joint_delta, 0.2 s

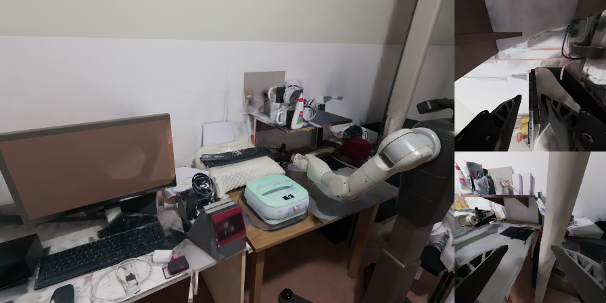R joints -124 -78 164 -125 26 30 76, 250 -408 258, 90 35 -26, 36 -93 1, 82. L joints 59 -78 -72 -62 70 39 4, 676 325 164, 88 48 0, 0 0 -100, 37. Camera -473 1065 744, 85 -34 -40, -37 -93 0

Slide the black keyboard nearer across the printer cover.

L500501501501499500497499
